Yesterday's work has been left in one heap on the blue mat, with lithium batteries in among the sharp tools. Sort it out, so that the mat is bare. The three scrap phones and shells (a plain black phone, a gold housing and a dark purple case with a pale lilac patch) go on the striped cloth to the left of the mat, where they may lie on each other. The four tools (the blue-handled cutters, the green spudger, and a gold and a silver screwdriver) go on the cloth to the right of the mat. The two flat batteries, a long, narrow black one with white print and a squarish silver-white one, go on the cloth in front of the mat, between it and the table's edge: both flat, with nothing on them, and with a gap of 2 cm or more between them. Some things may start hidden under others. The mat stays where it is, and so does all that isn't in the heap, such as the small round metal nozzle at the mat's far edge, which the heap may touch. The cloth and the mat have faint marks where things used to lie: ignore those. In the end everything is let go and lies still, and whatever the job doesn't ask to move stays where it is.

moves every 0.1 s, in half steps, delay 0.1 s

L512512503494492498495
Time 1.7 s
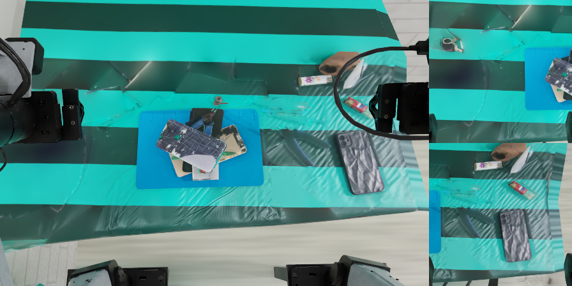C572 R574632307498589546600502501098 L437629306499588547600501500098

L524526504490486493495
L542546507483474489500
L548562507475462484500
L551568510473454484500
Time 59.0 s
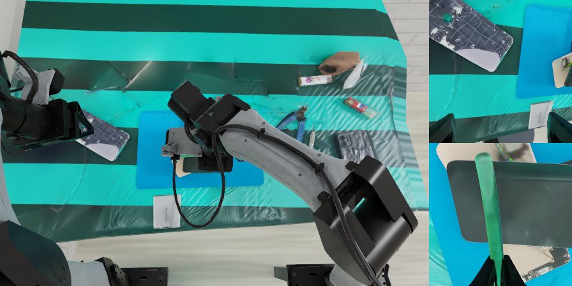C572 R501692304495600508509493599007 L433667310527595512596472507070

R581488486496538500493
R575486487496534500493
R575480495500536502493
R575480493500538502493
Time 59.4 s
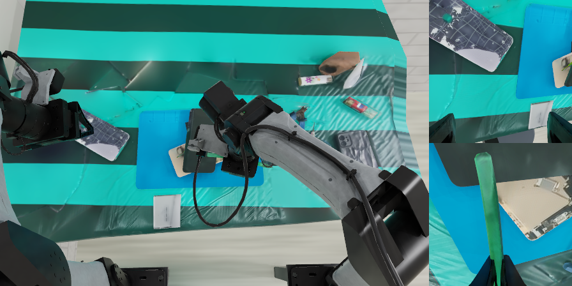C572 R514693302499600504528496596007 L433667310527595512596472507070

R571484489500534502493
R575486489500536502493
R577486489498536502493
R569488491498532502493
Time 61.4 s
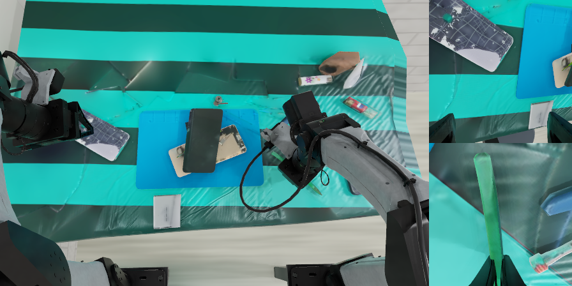C572 R546704297501600499574499567007 L433667310527595512596472507070

R502504504
R502500504
R502498504
R504498502
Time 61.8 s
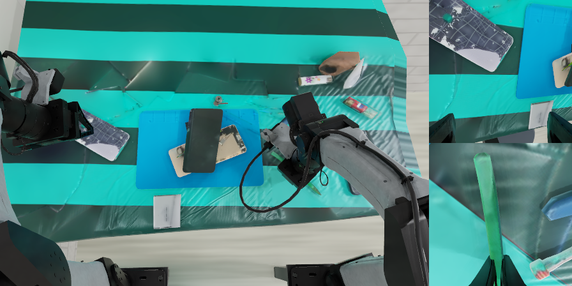C572 R546705297501600500574499567007 L433667310527595512596472507070

hold
hold
hold
hold
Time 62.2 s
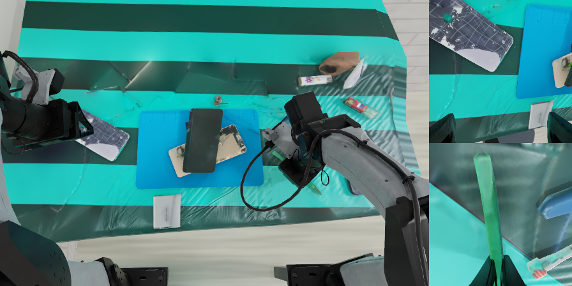C572 R547705297501600500575500567007 L433667310527595512596472507070

hold
R500498500500500500514 L528506502500502506525
R500498500500500500514 L556512506499506510525
R500486500500502502512 L580518505499508514514
R500474500502504504500 L590526504497506514500
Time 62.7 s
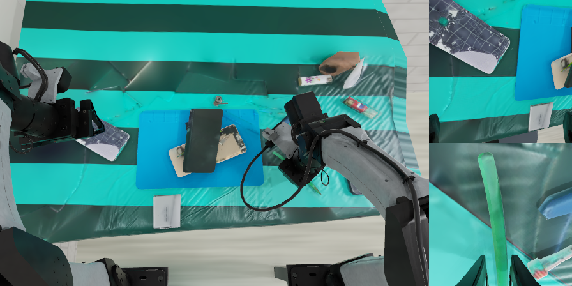C572 R547705297501600499575500567020 L438667311524596513597475503094

R498464502502504504500 L584530506497500516500
R496462506506504504500 L556526506497496512500
R495450512509508509500 L554526508497494514500
R499442512511514513500 L560526508497496514500
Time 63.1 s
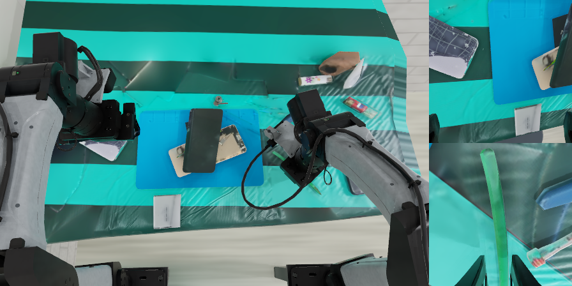C572 R547702297499600499575501566020 L452669311519598510598481496095

R499432514511520515500 L574530505497498518500
R497444512509516513500 L560528502495498514500
R495444514509516515500 L554534504495496514500
R499444514509518517500 L558538506493496516500
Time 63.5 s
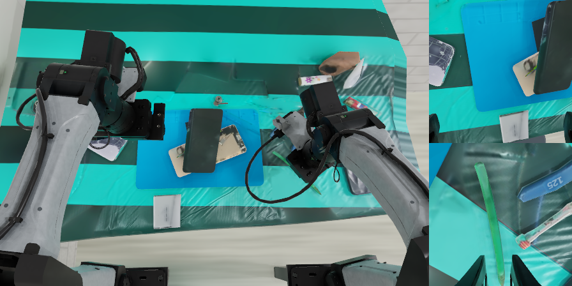C572 R547694299493600504580503560020 L464670312514598511599487492095

R500434522511522519500 L572542509493498520500
R497442520511518515500 L560534508495498516500
R495442520511518515500 L557526514499496516500
R495440518511518517500 L559522516501496516500
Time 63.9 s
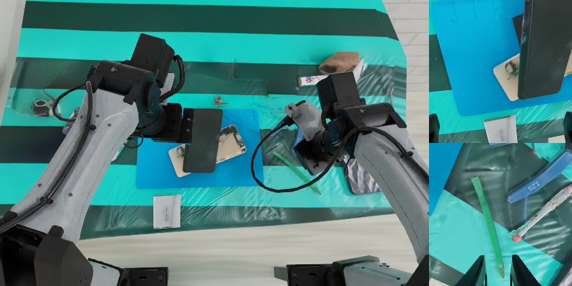C572 R548688301487599508584506553020 L475674312508599508599493488095

R498432524513522519500 L573526517499500518500
R498440522513518515500 L561528512497500516500
R496442522511518515500 L547530509497498516500
R497446518509516515500 L540528507499496516500
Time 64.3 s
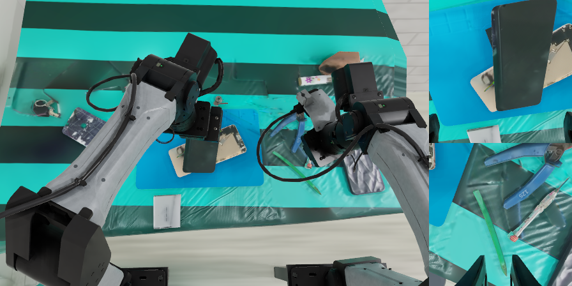C572 R549680304481597514588511546020 L487676314502600509599500485095

R497442520511516517500 L538528507499498516500
R497446520511516515500 L536528502497498516500
R495452514511512513500 L526526502497498514500
R495458512509510511500 L512530501495496512500
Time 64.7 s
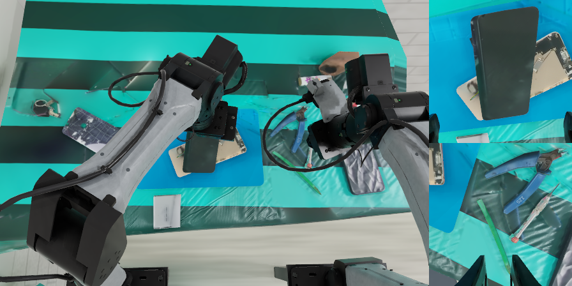C572 R549674306476596517591515539020 L494678316497599510599504484095

R495462512509510509500 L502532498495496510500
R497464514509508509500 L498534498495496508500
R497464514512508507500 L500536498497498508500
R497464514512508507500 L500540498495498508500
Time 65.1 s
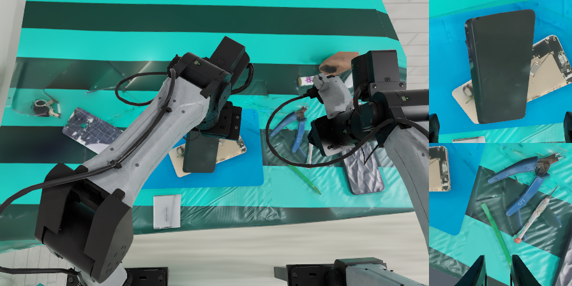C572 R549671307474595519592518536020 L495679316496599510599505484095

R497462514512508507500 L498546496495498508500
R497466514512506507500 L498544494493498508500
R497472512510504505500 L497538492493498508500
R495476510510504503500 L496532494495498508500
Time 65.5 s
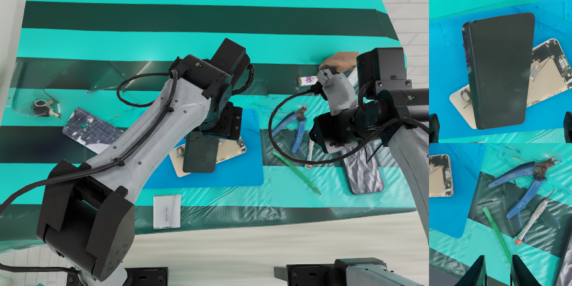C572 R550669308472594521592520534020 L495681317496599510599505485095

R495478510510502503500 L497530492495498508500
R495478510510502503500 L497530492493498508500
R495478510510502503500 L495530490493498510500
R495480510508502503500 L495526492493498508500
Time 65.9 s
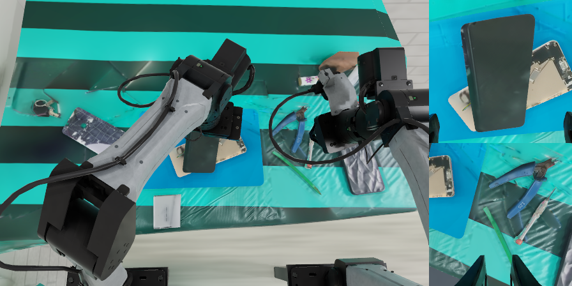C572 R549669308472594522592520533020 L495682317496599510599506485095

R497486508506500500500 L496516494496498506500
R498494506 L498504498
hold
hold
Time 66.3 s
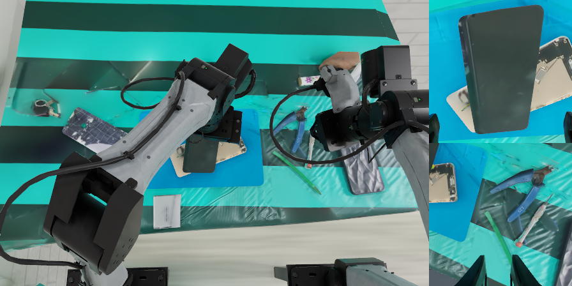C572 R549666309472593524592520533020 L495685316493599508599508486095

hold
R500502500504506506500 L497524508500502498500
R500502500505514510500 L497550516
R498502500509518515500 L495570516
R500508498507520517500 L497574516
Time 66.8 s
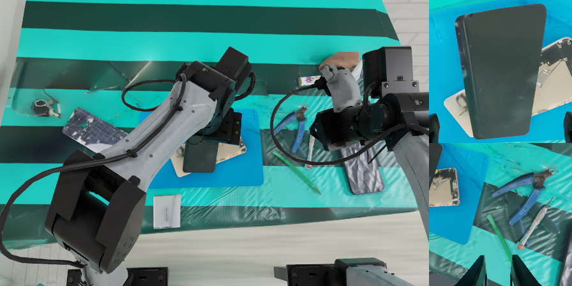C572 R549666309470592526592521532020 L495687316493599508599509486095

R502510500503514512500 L497558516
R500510502501508508500 L499540516504502494500
R500512502 L501524514504502494500
R500514498 L499518512
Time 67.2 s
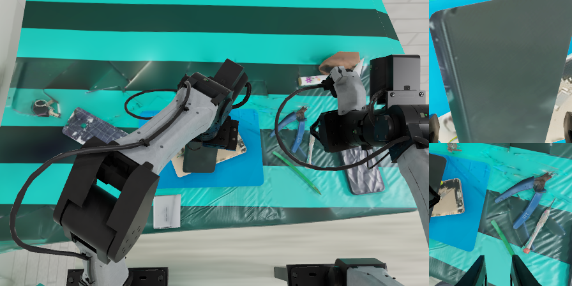C572 R549665309467589532593525526020 L494698316491599506598509485095

R502514496 L499512508
R502514496 L498508506
R502510496 L498506504
R502506498 L498504504
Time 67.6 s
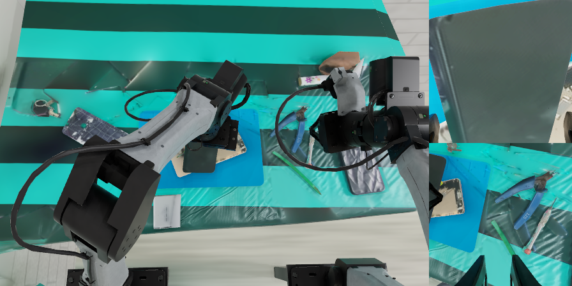C572 R549666309466589532593526525020 L494700317492599508599509485095

L496504502
L498504502
L500504500498500500460
L502502500498500500460
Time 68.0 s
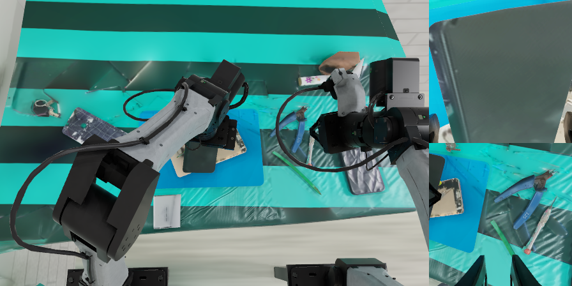C572 R549666309466588532593526525020 L493700317493599508598508485086

L502500500498500500460
L502500498498500500460
L502500500498500500460
L502500500498500500460
